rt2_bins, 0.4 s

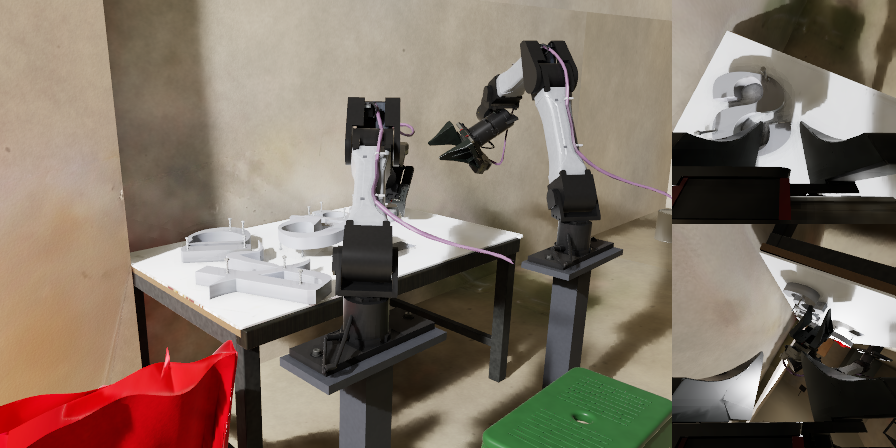R 430 -399 154, 54 63 -56, -83 29 -47, 59. L 432 -225 28, 31 -74 -60, -92 -39 1, 58. Camera -538 835 378, 71 -65 -26, -67 -74 0

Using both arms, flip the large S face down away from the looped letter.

0 128 128 128 128 128 128 83 118 155 165 158 132 125 84
